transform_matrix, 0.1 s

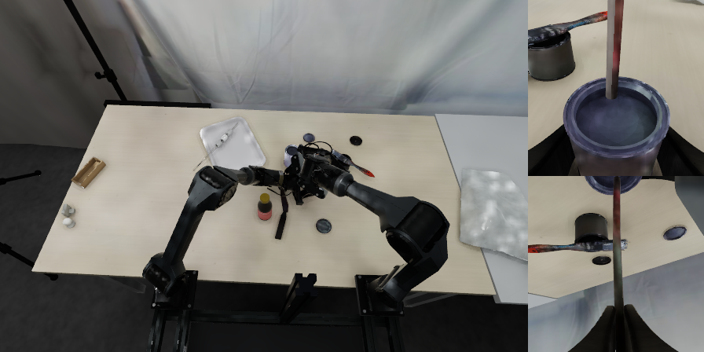R 367 -144 198, 65 -34 -68, 52 85 7, 6. L 365 -130 28, 12 -94 -33, -99 -13 1, 57. Camera -148 30 931, 52 2 -86, 4 -100 0
right matrix: -0.559 0.519 0.647 0.367 0.399 0.852 -0.338 -0.144 -0.727 0.069 -0.684 0.198; gripper: 0.006
left matrix: 0.052 -0.991 0.124 0.365 -0.322 -0.134 -0.937 -0.130 0.945 0.009 -0.326 0.028; gripper: 0.057

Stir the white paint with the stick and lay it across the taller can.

right matrix: -0.570 0.518 0.638 0.366 0.398 0.853 -0.337 -0.144 -0.719 0.062 -0.692 0.214; gripper: 0.000
left matrix: 0.050 -0.991 0.124 0.365 -0.321 -0.133 -0.938 -0.130 0.946 0.007 -0.325 0.028; gripper: 0.016
